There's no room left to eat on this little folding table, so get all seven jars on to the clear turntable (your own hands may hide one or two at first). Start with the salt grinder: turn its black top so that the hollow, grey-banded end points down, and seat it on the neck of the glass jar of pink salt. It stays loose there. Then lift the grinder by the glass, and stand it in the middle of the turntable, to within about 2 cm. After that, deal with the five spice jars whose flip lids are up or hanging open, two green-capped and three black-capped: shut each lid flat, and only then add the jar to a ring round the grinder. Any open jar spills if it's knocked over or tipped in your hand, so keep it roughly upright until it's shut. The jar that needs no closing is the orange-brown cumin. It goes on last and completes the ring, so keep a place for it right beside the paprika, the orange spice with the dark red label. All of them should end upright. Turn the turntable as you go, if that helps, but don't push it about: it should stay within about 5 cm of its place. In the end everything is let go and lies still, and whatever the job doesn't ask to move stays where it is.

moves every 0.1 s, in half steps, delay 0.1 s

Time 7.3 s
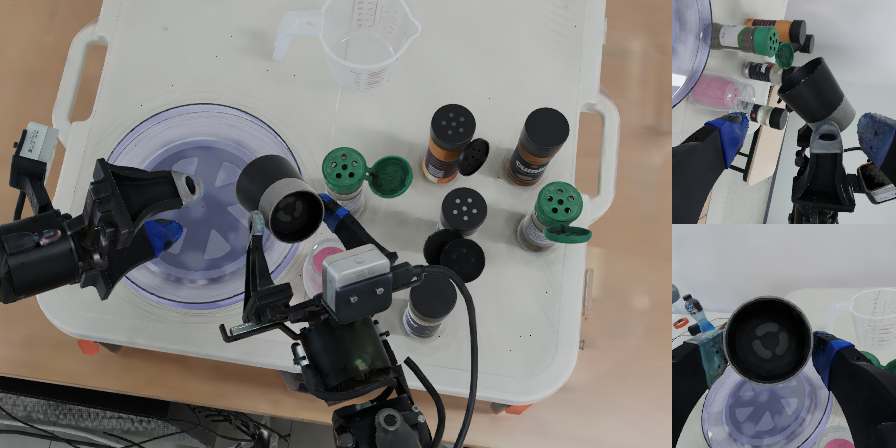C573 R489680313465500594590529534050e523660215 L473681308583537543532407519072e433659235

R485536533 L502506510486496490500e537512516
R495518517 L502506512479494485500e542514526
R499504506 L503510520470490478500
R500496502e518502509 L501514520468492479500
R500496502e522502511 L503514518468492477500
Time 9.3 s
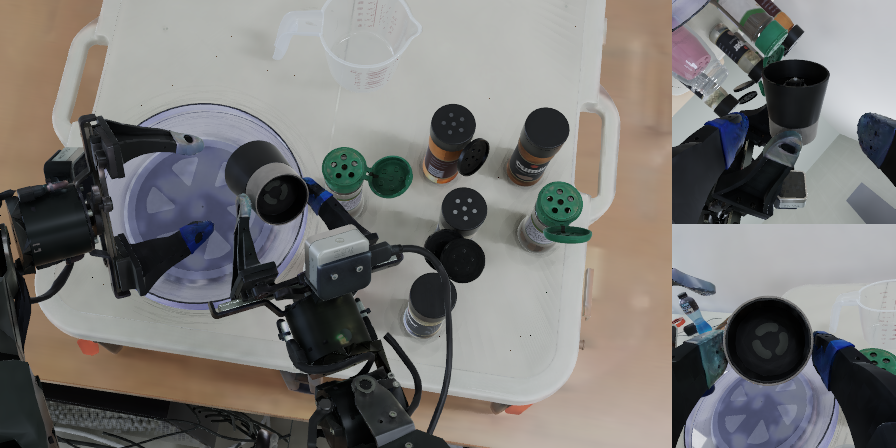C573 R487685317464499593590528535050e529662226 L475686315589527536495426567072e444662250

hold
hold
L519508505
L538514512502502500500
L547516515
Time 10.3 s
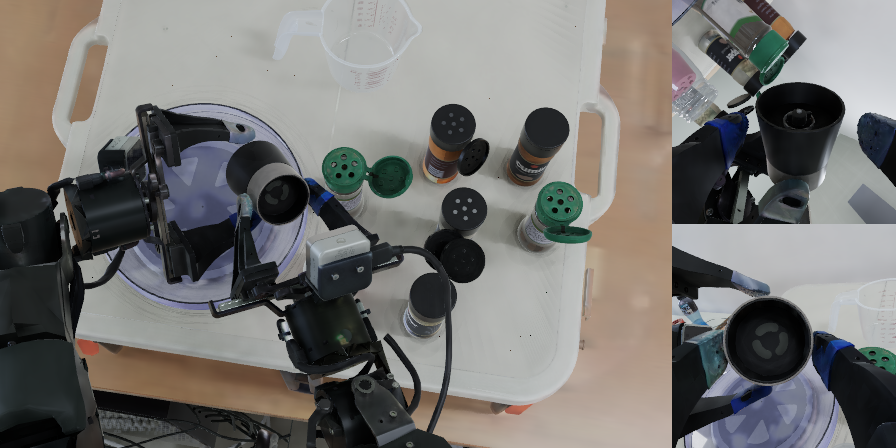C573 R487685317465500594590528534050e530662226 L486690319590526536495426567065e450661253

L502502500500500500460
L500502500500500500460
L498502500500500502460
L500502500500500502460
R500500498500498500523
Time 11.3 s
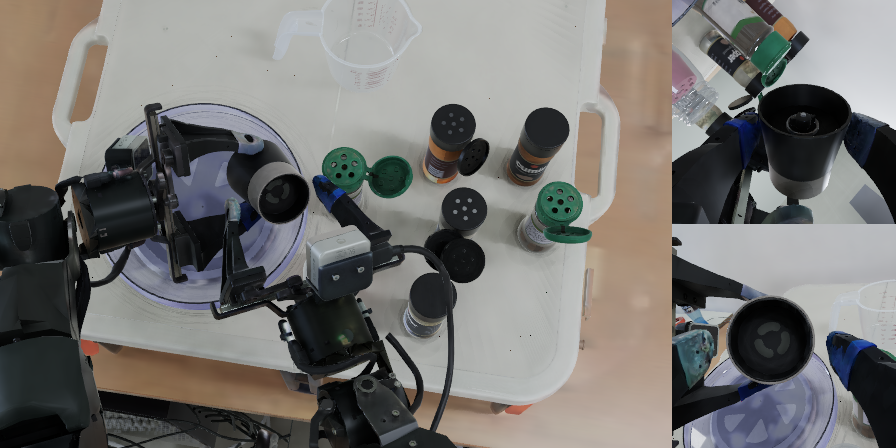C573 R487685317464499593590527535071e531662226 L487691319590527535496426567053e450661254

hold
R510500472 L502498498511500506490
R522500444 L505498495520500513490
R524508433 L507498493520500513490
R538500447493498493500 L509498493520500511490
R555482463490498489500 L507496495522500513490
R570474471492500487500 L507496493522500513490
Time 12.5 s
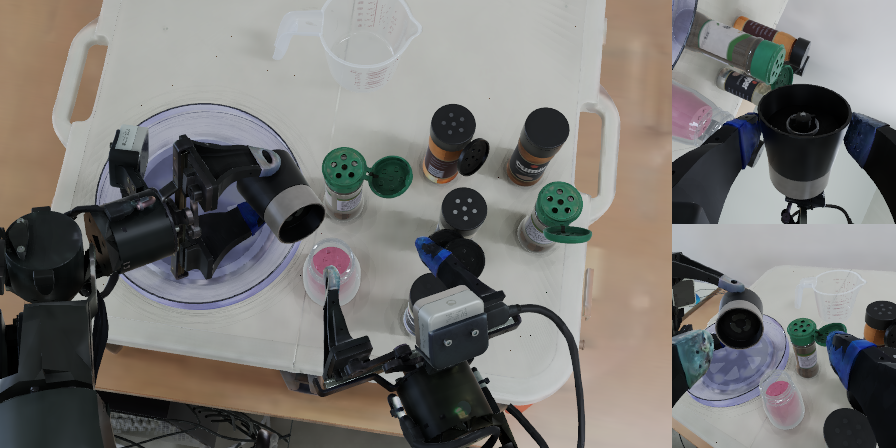C573 R509676299462513592592519535071e553649209 L489691317583532546515408537053e453662244

R566478469490498485500 L508498489521502515490
R566476469489498483500e549428476 L505498493523500515490
R566476467489498483500e546420483 L505496495522500513490
R564476468490498485500 L507498493520500513490
R561478466488496486500 L509496494522500513490e477498479
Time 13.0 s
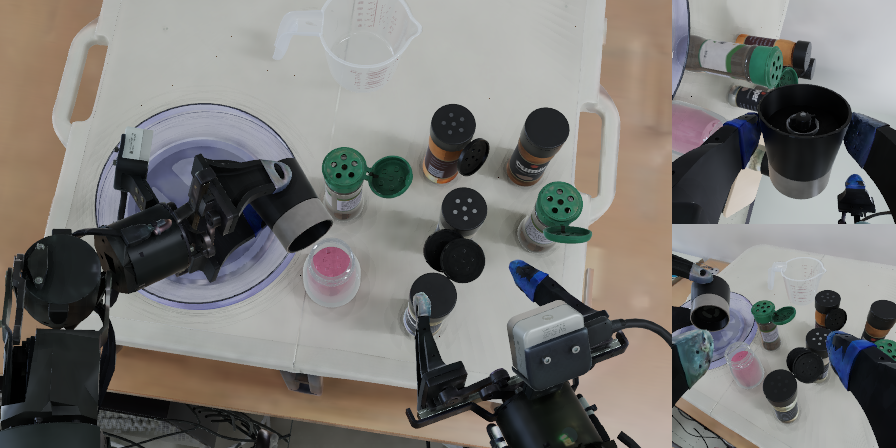C573 R526670293464526590593511534071e566631204 L490691316579533552527406519053e452662239

R561478466488496486500 L509496493522500513490e466498479
R558480467487496484500 L506498489523502515490
R553512465488496486500 L507496491523502517490
R556540467488498488500e476500461 L507496493525500516490
R551546474488500490500e474518466 L507494495522500511490e468496489
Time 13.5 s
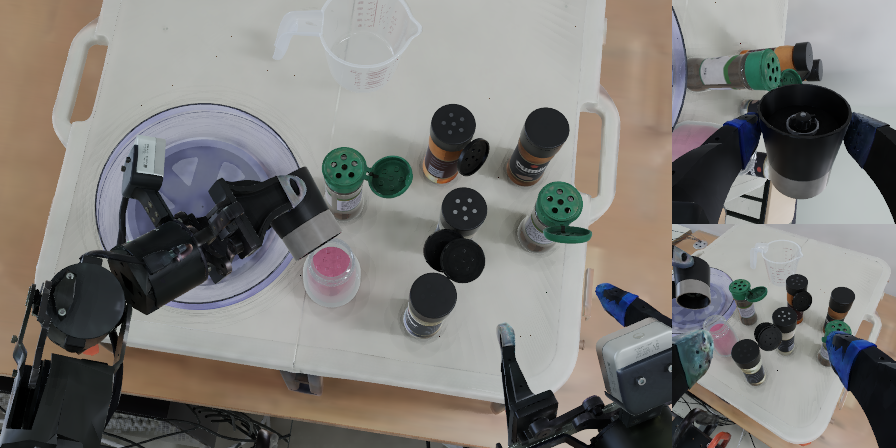C573 R541668284464539585592504538071e571614203 L492691315574531560541409497053e447661234

R531548493497504494500 L507496493518500511490e460496492
R510562500 L507498491521502515490
R502576500 L507498491523502515490
R503544504e493538507 L509496491525502516490
R503512506e491520497 L511494492529500518490e478494491
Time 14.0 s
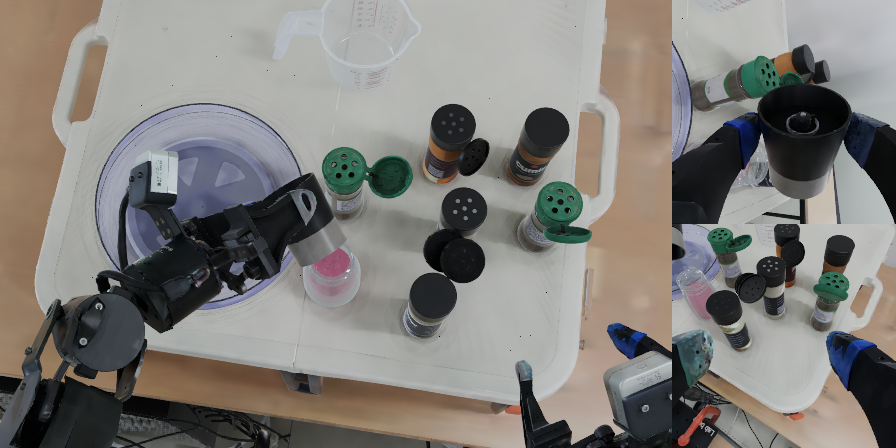C573 R545681283466542584593503536071e570620202 L493691314570529565551416482053e443661231

R501498504 L513492490533500517490e474494492
L512496486532502521490
L510496486531502519490
L513494490531502519490
L511496490531500519490
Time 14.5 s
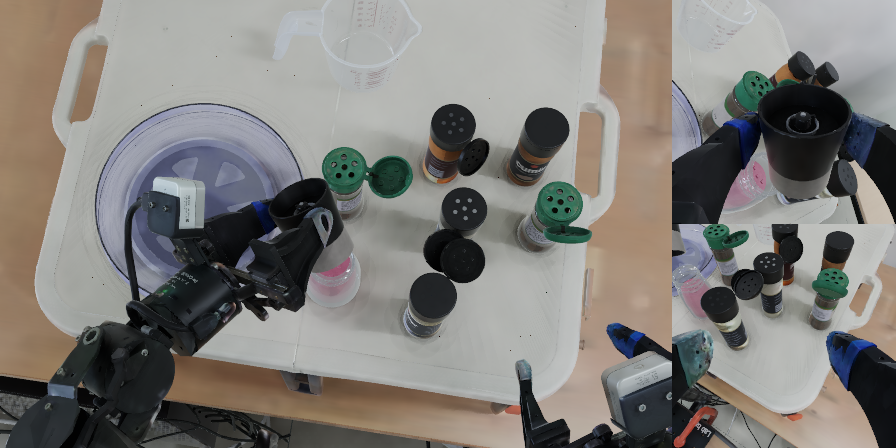C573 R545682283466541585593502536071e569622202 L495690312566521572565435460053e440660229

L510498488531500519490e484498501
L510500488529500520490e483498505
L510500488530502522490
L509496491531500519490
L509498491531500519490
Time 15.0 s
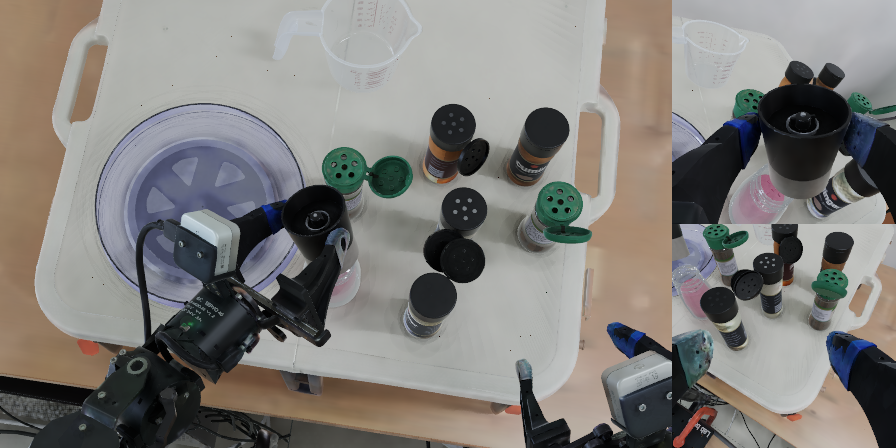C573 R545682283466541585593502536071e569622202 L497689310563511577574461445053e438659228

L511500490532500521490
L511498490532500521490
L509504493531500519490
L509510494529500518490e499504520
L508510497516500512490e495504519
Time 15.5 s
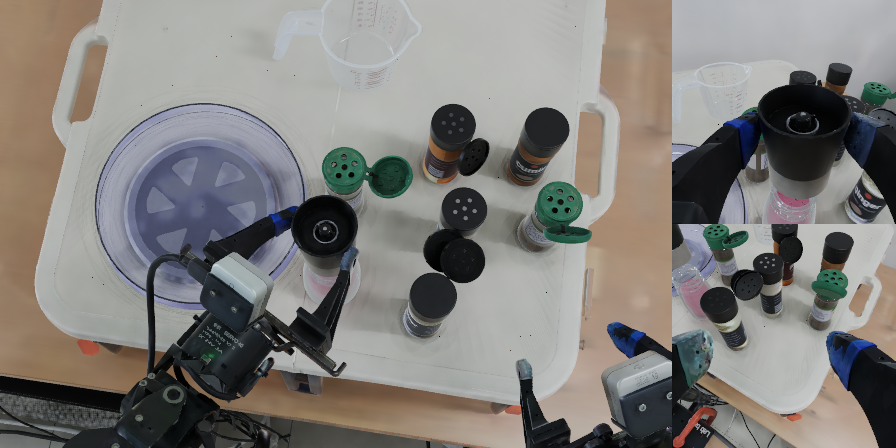C573 R545682283466541585593502536071e569622202 L499689309560500580580495440053e439660230

L506510497507502505490
L498512502
L498514502
L500512502
L502510502
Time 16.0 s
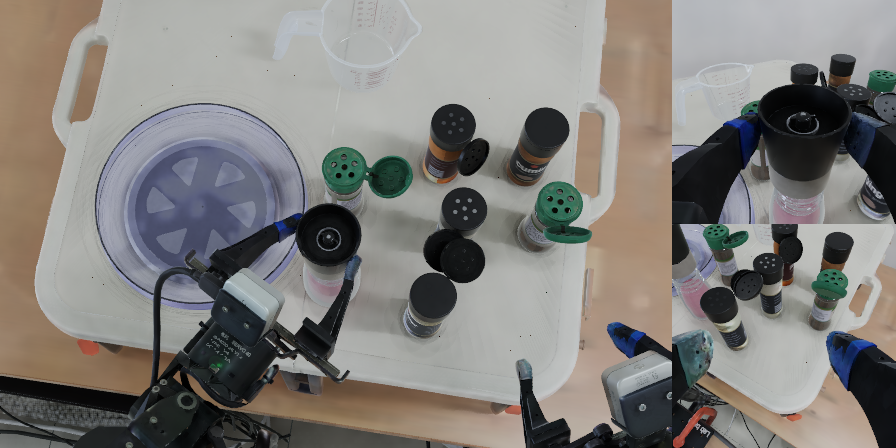C573 R545682283466541585593502536071e569622202 L499693308561500579579499439053e439660232

L502504502
hold
hold
hold
hold
hold
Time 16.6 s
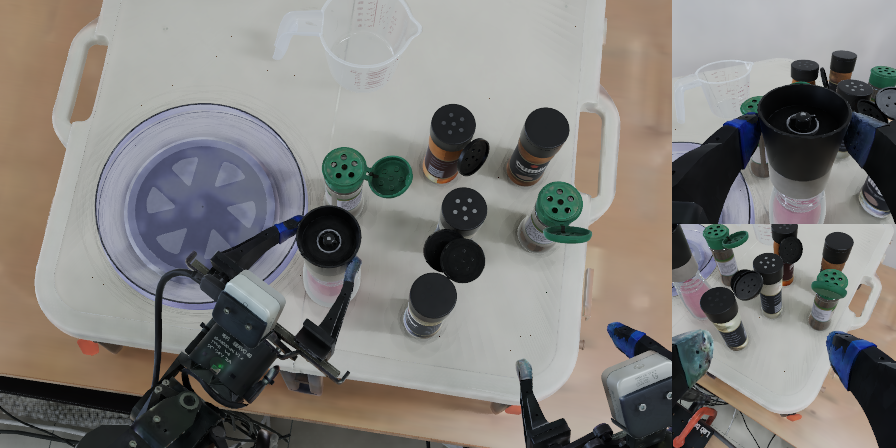C573 R545682283466541585593502536071e569622202 L499694308561499579579499439053e439660233

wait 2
L502502500
L502502502
L502504502
L500504500
L500508500
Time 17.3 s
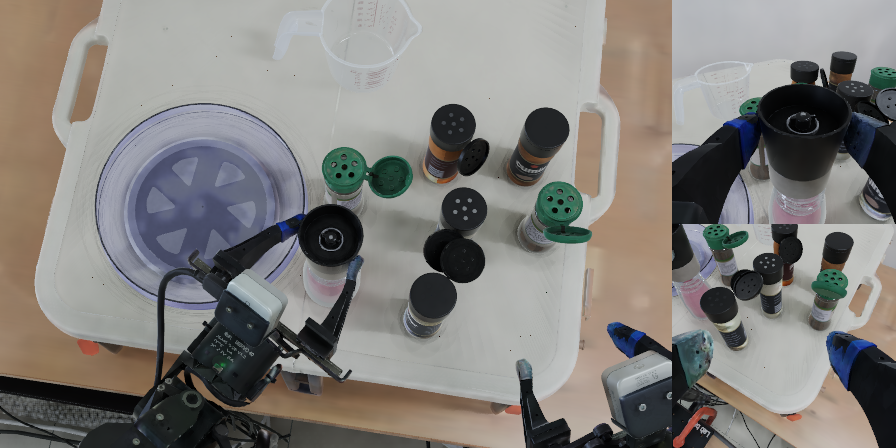C573 R545682283466541585593502536071e569622202 L499694309561499579579499439053e440661233

L500508500
L502508500
L502506500e492500511
L500508498e490500512
L500506498
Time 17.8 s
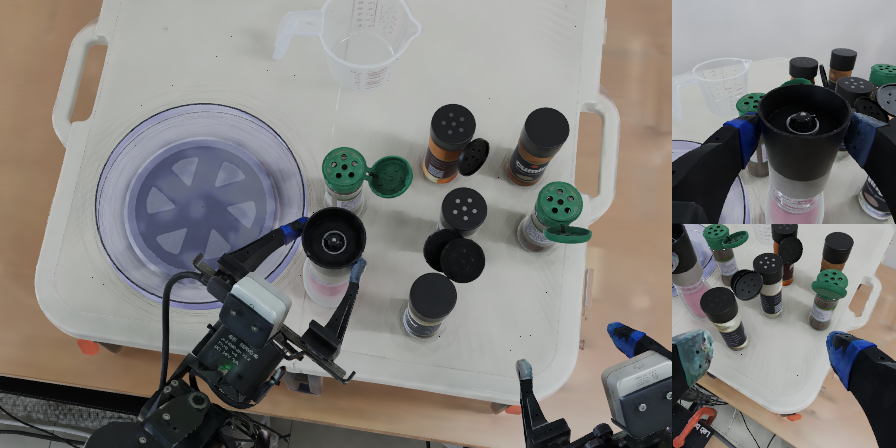C573 R545682283466541585593502536071e569622202 L500695309561498579579499439053e440661234

L496510501
L496508501
L496510501496498503516
L496508501496498503516
L496508501496500503513
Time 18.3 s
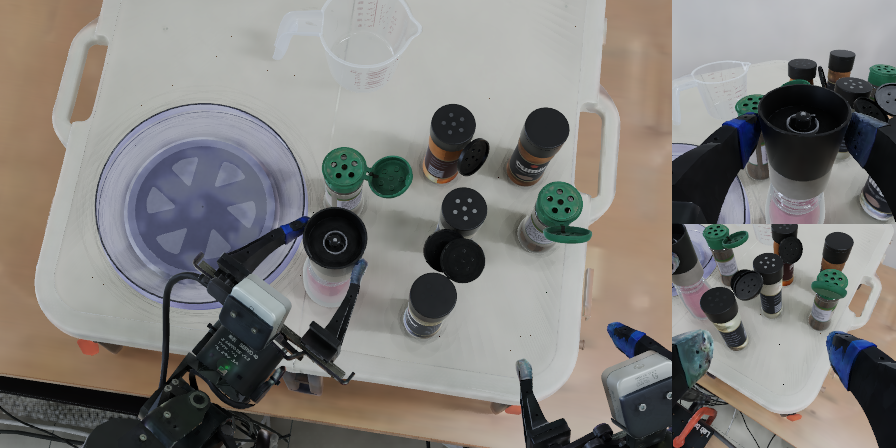C573 R545682283466541585593502536071e569622202 L500696309561498579579500439066e440661236

L496506499
L498506498
L498504498
hold
L485490480
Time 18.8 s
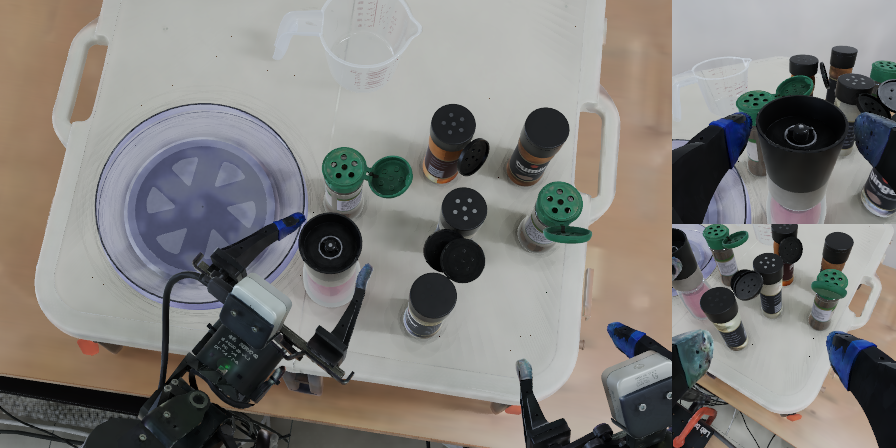C573 R545682283466541585593502536071e569622202 L500696309561499579579500439068e439661235

L472476462
L462470451
L460468452
L474488478495510509510
L490514500491524518510
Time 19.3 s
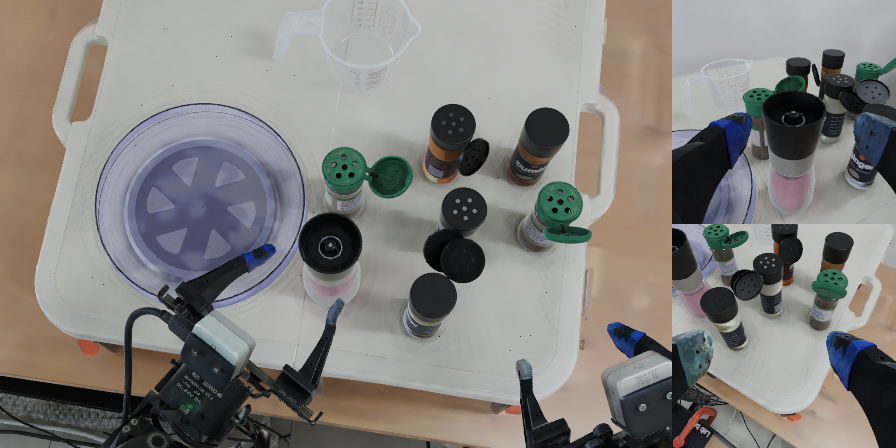C573 R545682283466541585593502536071e569622202 L493692298564503576577500436072e430657229

L495518517491530520506
L495518519491530522500
L497518517491530522500
L500518514491530522500
L500518514489530522500
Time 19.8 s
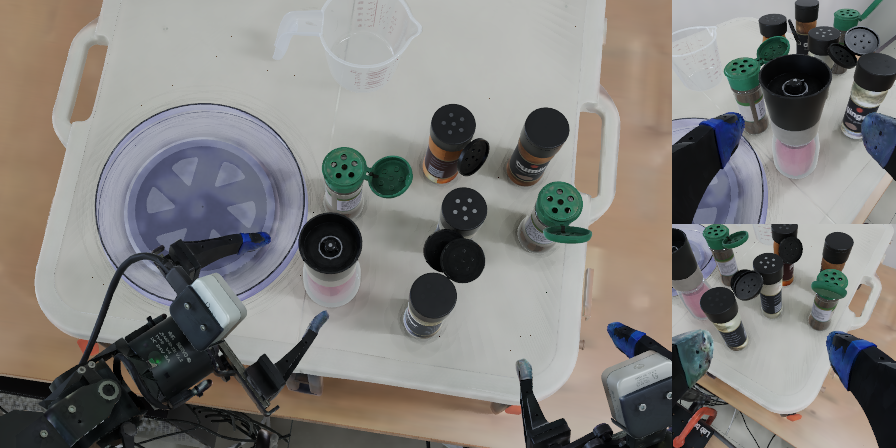C573 R545682283466541585593502536071e569622202 L492698301580524555556505417078e422655237

L498520514489530520500
L497520517491530522500
L494526515490530524500
L496520515491526520500
L496518513493522517500
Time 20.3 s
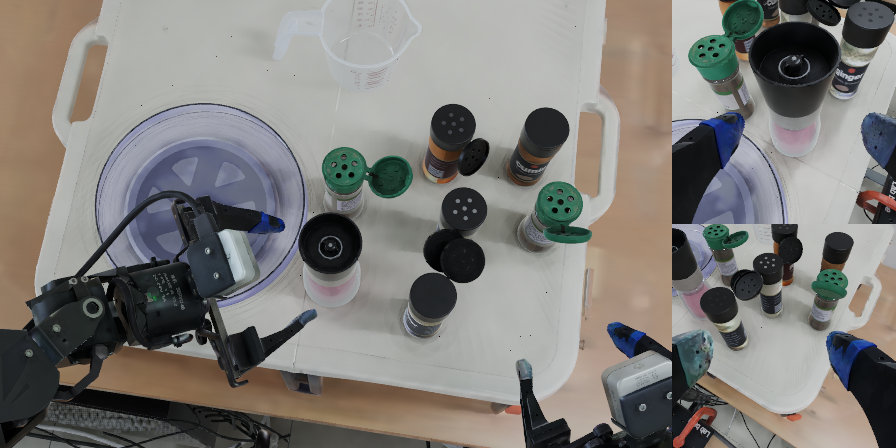C573 R545682283466541585593502536071e569622202 L492704304585544529531504405078e420653249

L498516510492518513500e498488549
L499508508497510507500e492486540
L495510507498512510500
L496514503494516511500
L498514510494516513500
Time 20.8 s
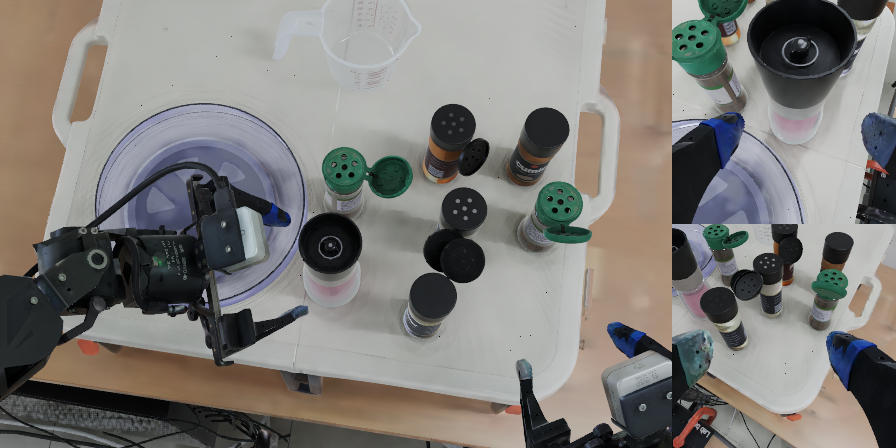C573 R545682283466541585593502536071e569622202 L491707305583553515517500401078e420651258

L498512510496512511500e505486542
L503504504499508504500e498486529
hold
L497502505
hold
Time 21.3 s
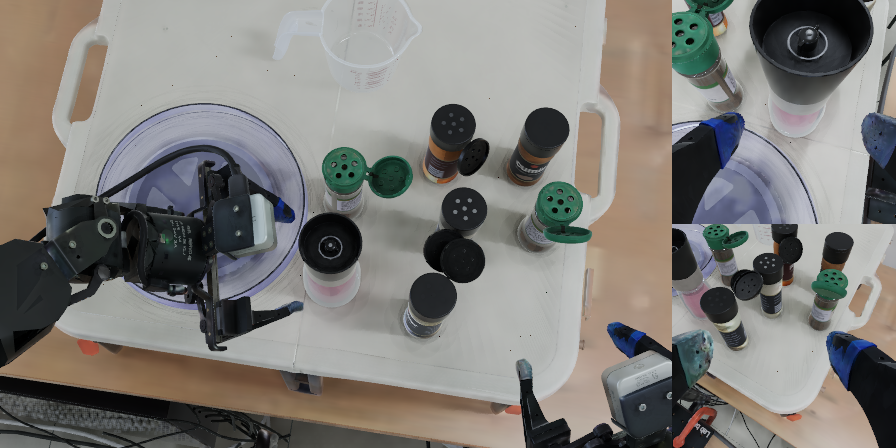C573 R545682283466541585593502536071e569622202 L491709305582557508511499401078e421650264

hold
hold
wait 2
L514518500
L527538502
L536542498
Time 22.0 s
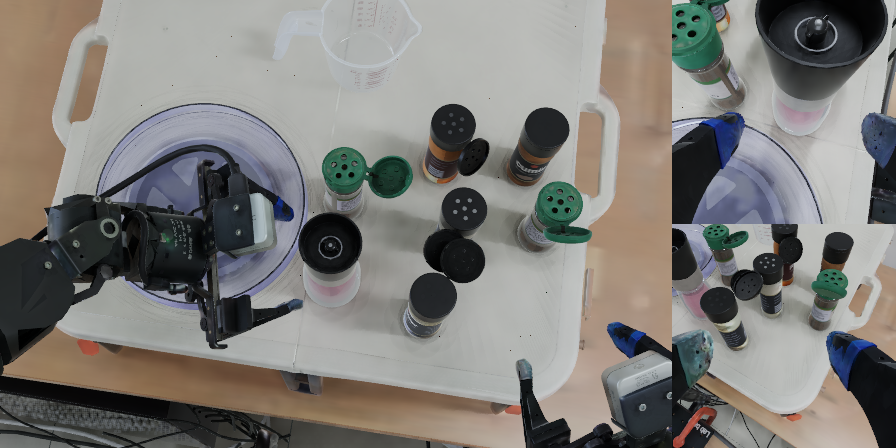C573 R545682283466541585593502536071e569622202 L493712306582557509511499401078e424650265

L533538503
L529530506e534502525
L529526504e532500525
L514516502500500502460
L506506499500500500460
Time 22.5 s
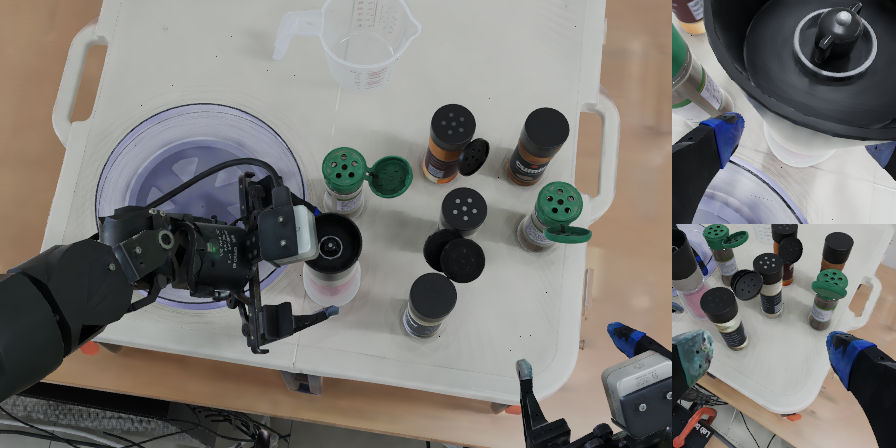C573 R545682283466541585593502536071e569622202 L500719306581558508511499401064e432653269

L500500500500500500460
L500500500500500500460
L502500500500500500460
L500500500500500500460
L500490502
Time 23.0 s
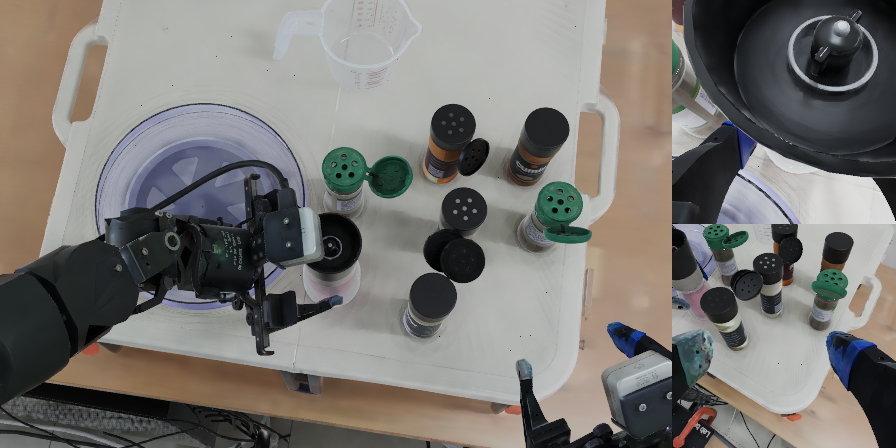C573 R545682283466541585593502536071e569622202 L500719306582557508511499401055e432652269

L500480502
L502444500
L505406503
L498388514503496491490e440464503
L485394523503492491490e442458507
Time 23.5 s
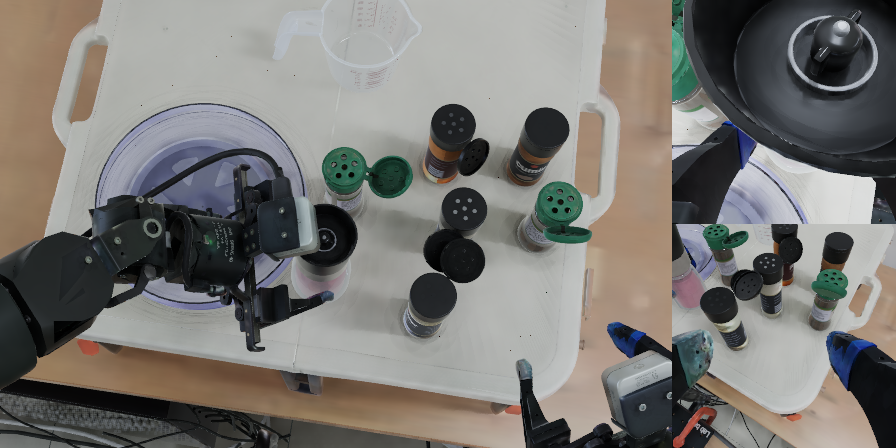C573 R545682283466541585593502536071e569622202 L499706307581558509513497401047e424649267

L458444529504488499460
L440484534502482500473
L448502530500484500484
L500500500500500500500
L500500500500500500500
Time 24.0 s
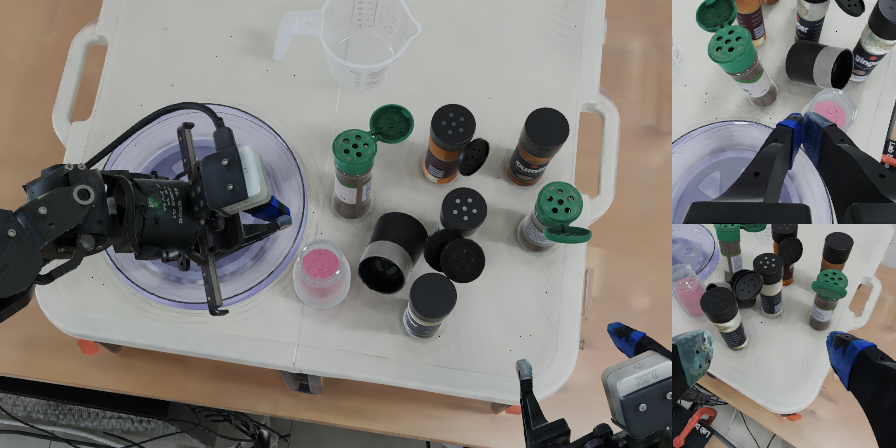C573 R545682283466541585593502536071e569622202 L489700313579559518522499403000e416644267

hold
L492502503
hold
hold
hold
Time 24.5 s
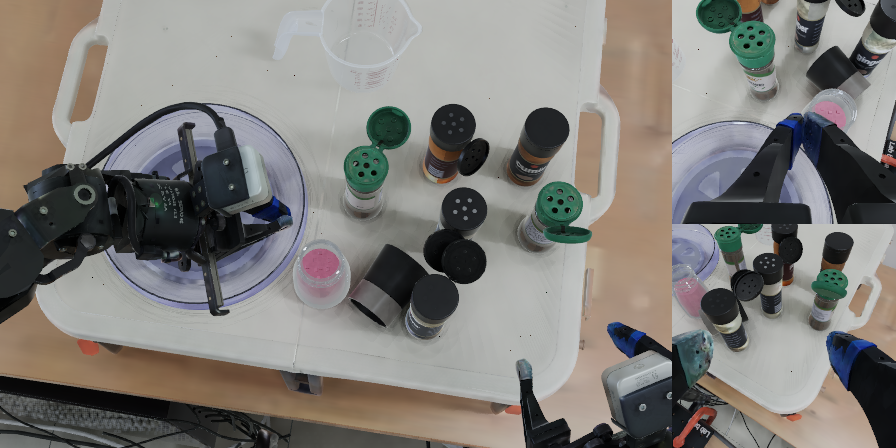C573 R545682283466541585593502536071e569624203 L490699313580558518522499402000e416644266

hold
R485522506500486500489 L494504487503488493540
R468546515500470498489 L490508475504476489540
R463558520500466498493 L487518457504474487540
R461554524500466500500 L492514459506474485529
R478530518500480500500 L494508475501484494516
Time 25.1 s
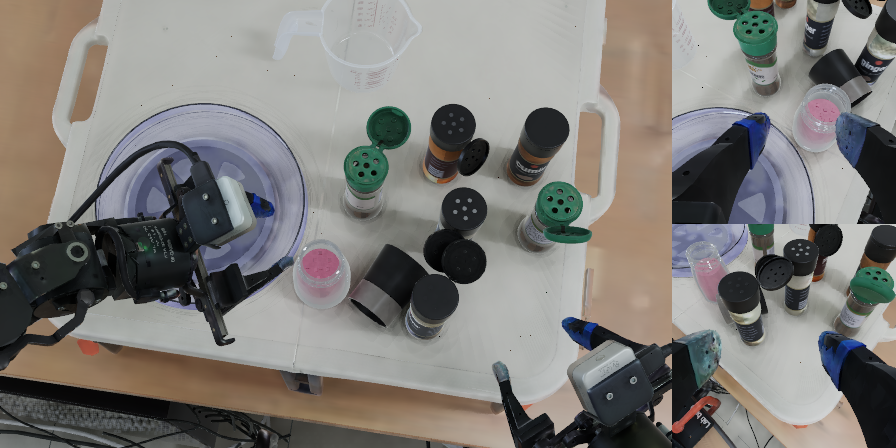C573 R538691285450542576584502554061e568631207 L488701309580550533538500407049e413645260

R483526519502484500500 L495506479501486494505
R476532514502480500500 L494502487507482491500
R474536512500480500500 L492512473503484493500
R485520508500488502500 L497508480499492496500
R489516508500490502500 L500502486501494496500
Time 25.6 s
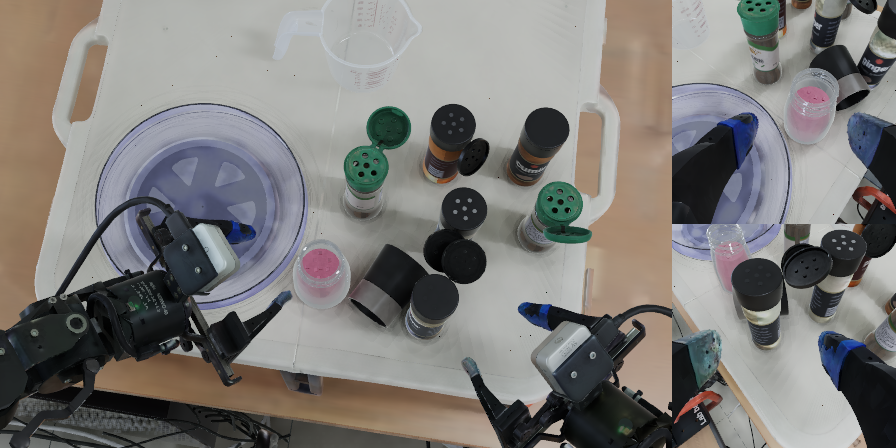C573 R533698289438542566573501568061e565640214 L486703303577545545551500414060e412646253

R487518506498488500500 L499500492503492495500
R485518506498490500500e504506528 L498504486501492496500
R489514506500492500500e508502527 L498502490501494496500
R492514501500492498500 L499502492501494496500
R494512503500492498500 L499500494501494496500
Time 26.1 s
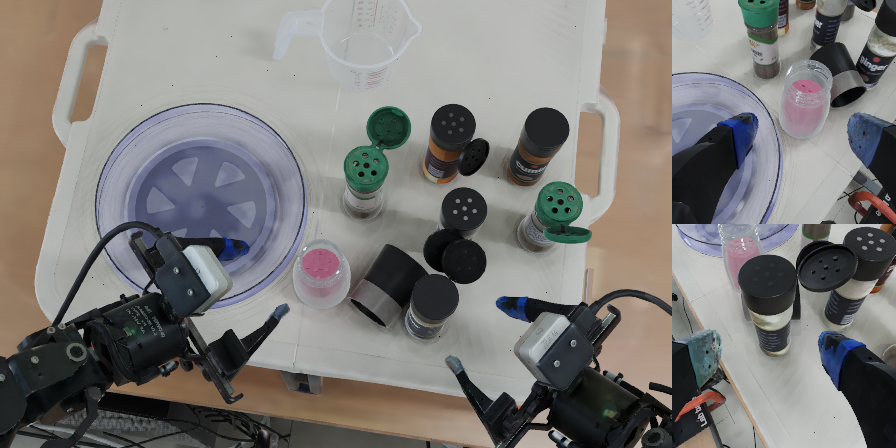C573 R529702290432542560567502574061e565643220 L485704301575541551556499417060e412647250

R492514503500492500500 L499502492502494498500
R490514504500492500500 L499502492502494498500
R494508501e504500515 L501500496
Re508494511
hold
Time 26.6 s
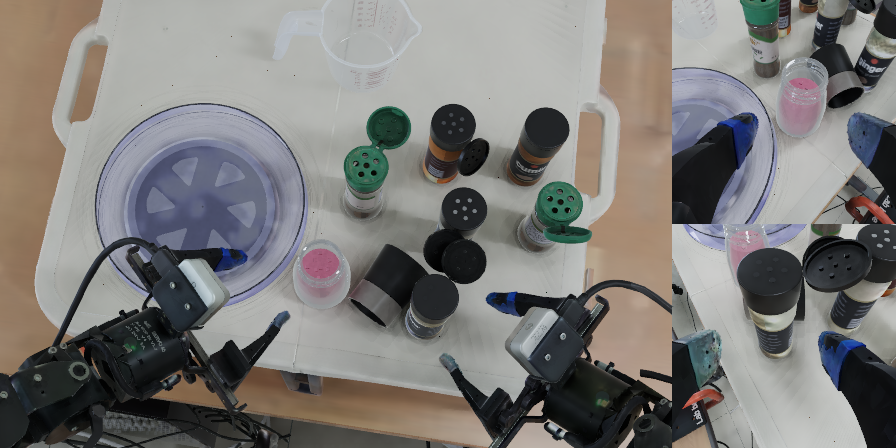C573 R528705291430543557563501577061e565644223 L485704300574540554559499419060e412647249

hold
hold
hold
hold
hold
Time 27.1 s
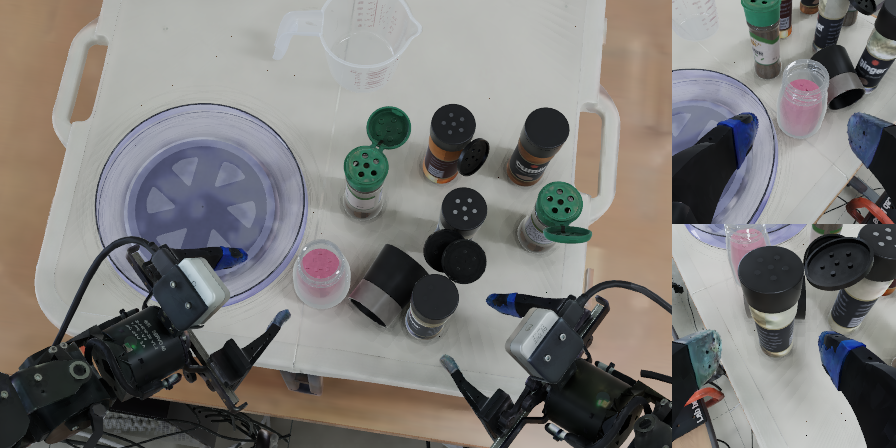C573 R528705291430543557563501577061e564645224 L485704300574539554559499419060e412647249

R487516510
R475532522
R466536526
R468530525
R471524525
R473520522
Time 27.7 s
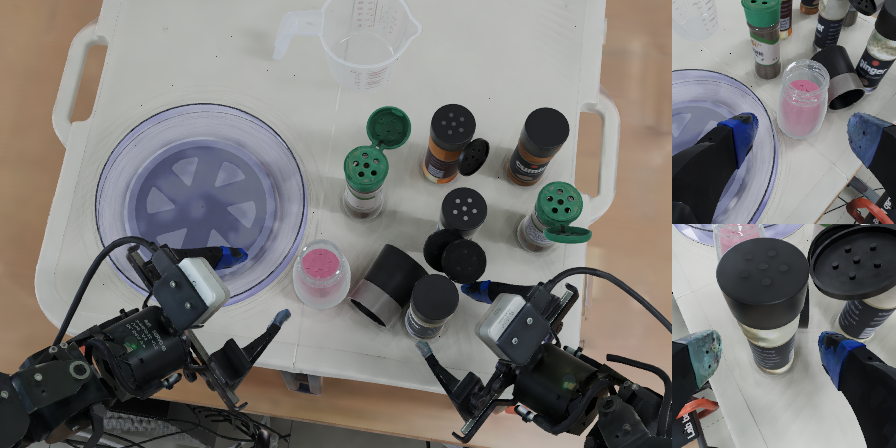C573 R522712296430543557564501577061e560650229 L485704300574539554559499419060e412647249

R484510513500500502460e493506521
R492504503500500500460e502498512
R500502500498498498460
R502502500498500498463
R502504498500500498463
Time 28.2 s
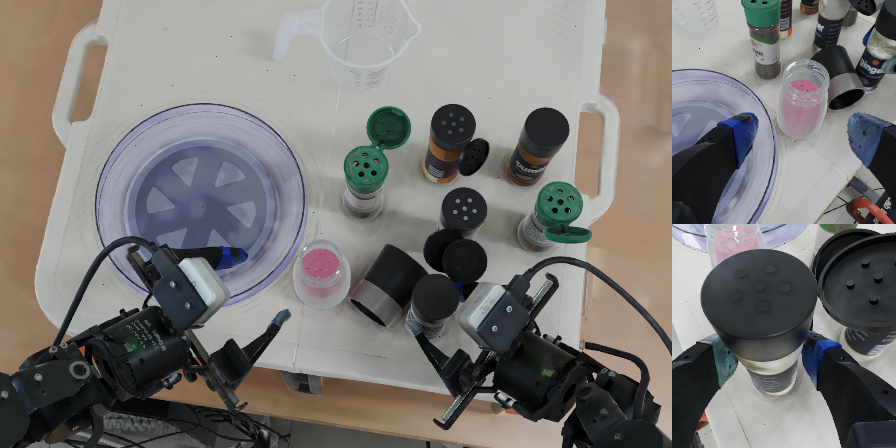C573 R519713298429542557564502577038e558651232 L485704300574539554559499419060e412647249

R501504496500500500463
R500494498
R498484498
R520486485
R542490473500504502490
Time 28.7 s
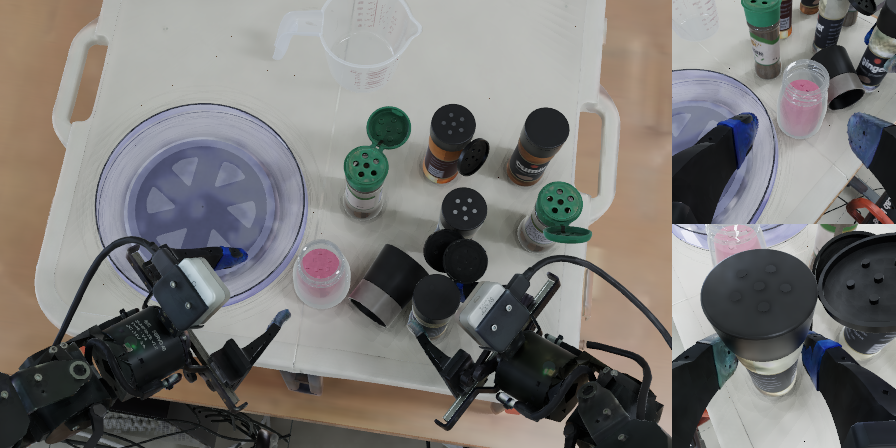C573 R520711297429542557563501578037e559650231 L485704300574539554559499419060e412647249

R563498474498516500490
R566500484500524500490
R564498494502528500490
R557498499500528500490
R540500500500522500490
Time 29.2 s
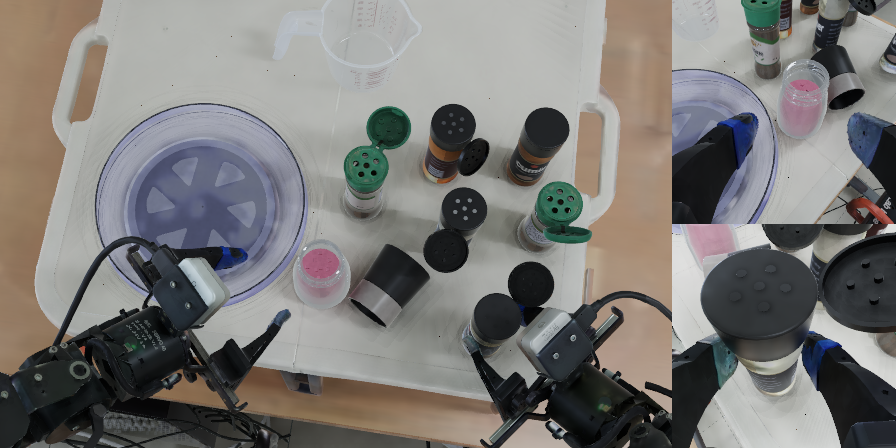C573 R536711293441543568576501565037e563646225 L485704300574539554559499419060e412647249

R532498499500518502490
R529496502500516502490
R529498502502514500490
R525498502502512500490
R520498501502510502490
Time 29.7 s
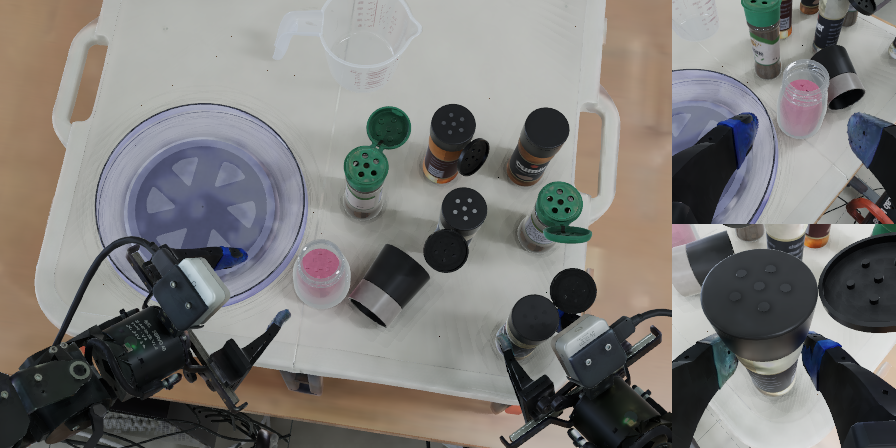C573 R542711293449543575583502555037e563646222 L485704300574539554559499419060e412647249

R516498501500508500490
R512504502500506500490
R508508501
R502508502
R499504504
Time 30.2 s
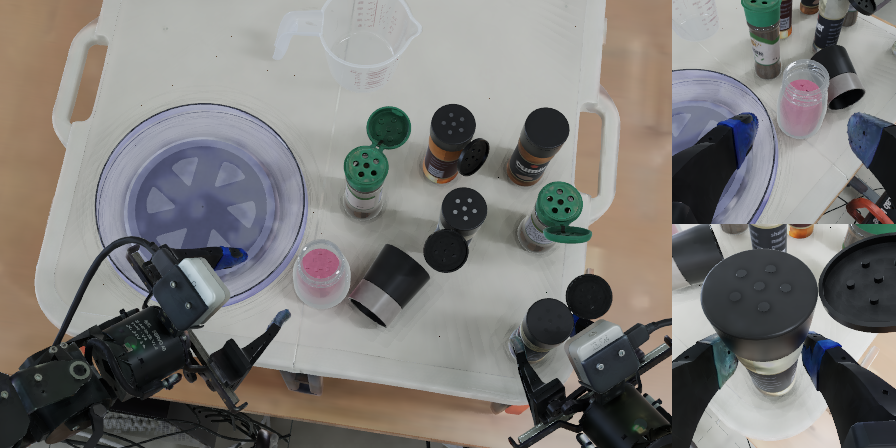C573 R545713293453543577586502552037e563646222 L485704300574539554559499419060e412647249

R497502505
hold
hold
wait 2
R498502500500500500516
R498502500500500500516
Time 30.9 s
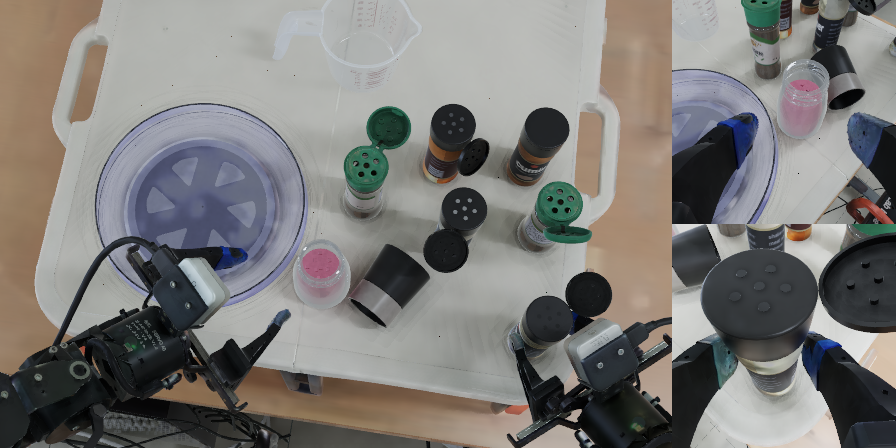C573 R544713294453542577586502551038e562647222 L485704300574539554559499419060e412647249

R500500500500500500514
hold
hold
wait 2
R515488477
R529476453
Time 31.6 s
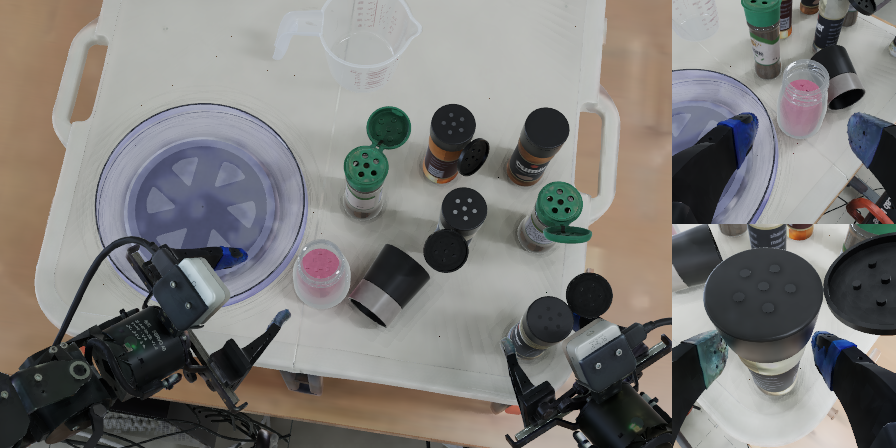C573 R545712293452542577585502552052e563645221 L485704300574539554559499419060e412647249

R526484459
R526484459
R529472453
R526482461
R519452469498500498516
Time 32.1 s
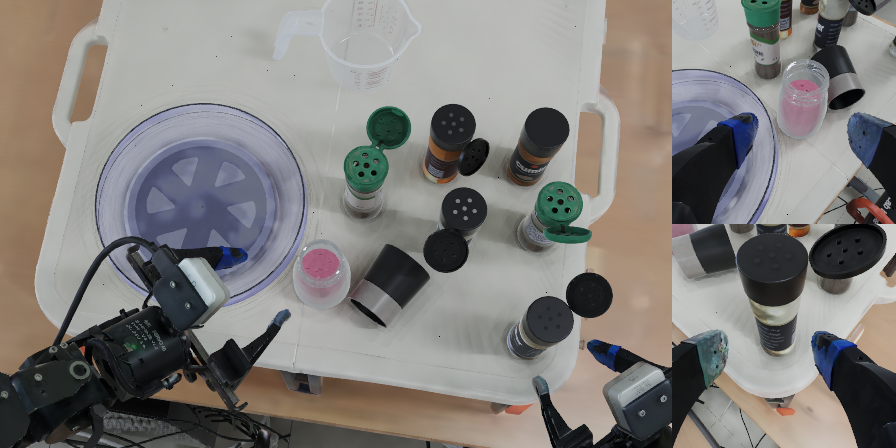C573 R551707283452543577585502552052e568637217 L485704300574539554559499419060e412647249

R514408474500500502516
R523388464500498498509
R516390459
R499408466488502502500
R484428474479508505500
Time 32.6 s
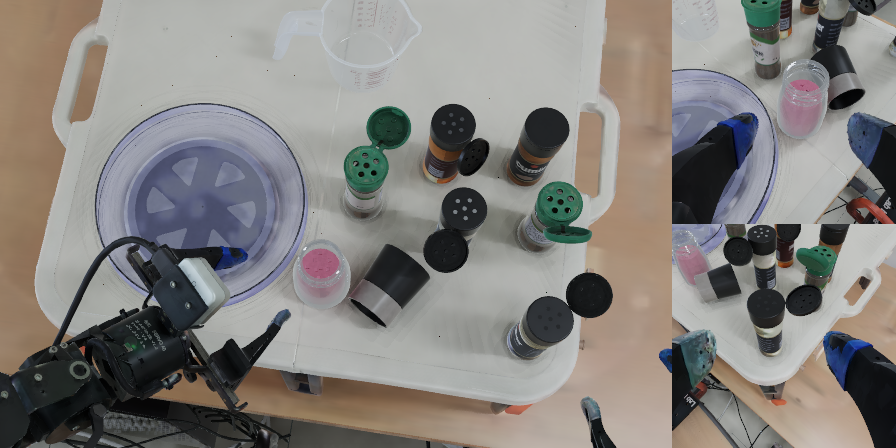C573 R557681277456541580588501547068e578611221 L485704300574539554559499419060e412647249

R464472489471516509500
R457506507469522511500e495476533
R451518522472526515500
R452520532476526512500
R453520534476526514500
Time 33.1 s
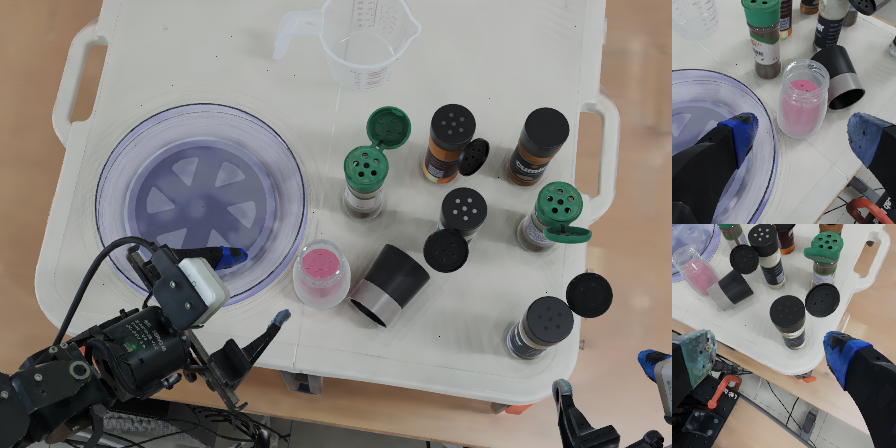C573 R548681280468558575595518526068e578602230 L485704300574539554559499419060e412647249

R452520532476528516500
R453518534478530514500e479614382
R455516537480532513500
R453508550484534517500
R453508550484530515500
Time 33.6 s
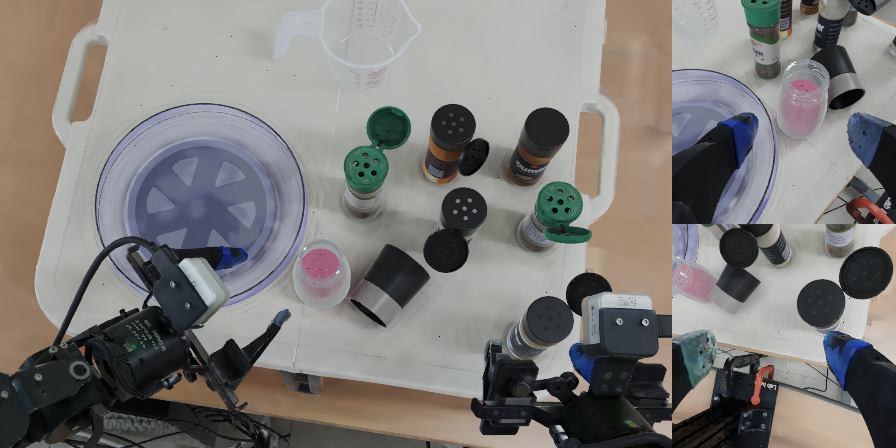C573 R539688284478572565595530498068e574621214 L485704300574539554559499419060e412647249

R450512544480528515500
R450514542480528513500e442602531
R452516542480528513500e438594542
R452518540476530516500
R454524540476528512500
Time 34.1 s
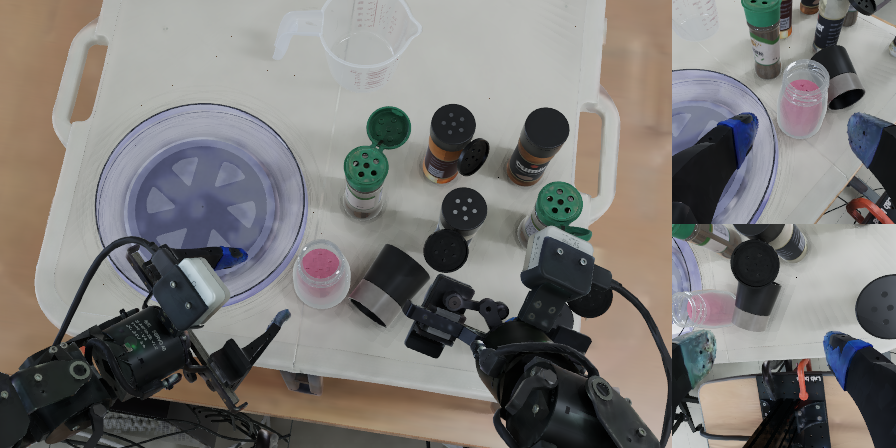C573 R527694293485583553588535469068e561646219 L485704300574539554559499419060e412647249

R454526540478534516500
R468518525486522512500
R479520521493512509500
R493526521496508503500e452512516
R493528517494508503500e446512515
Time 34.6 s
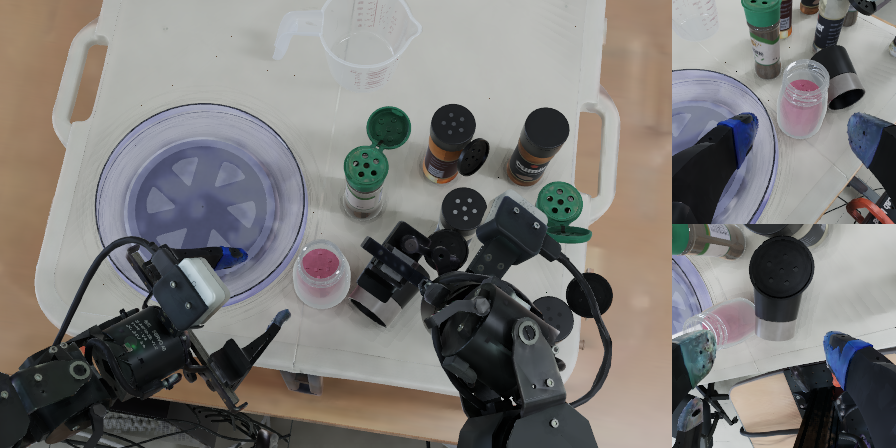C573 R520700299487589543579536450068e537661225 L485704300574539554559499419060e412647249

R490524512495508505500
R494520511496506503500
R498514510
R500512510e471502509
R499512508498504500500e469502507
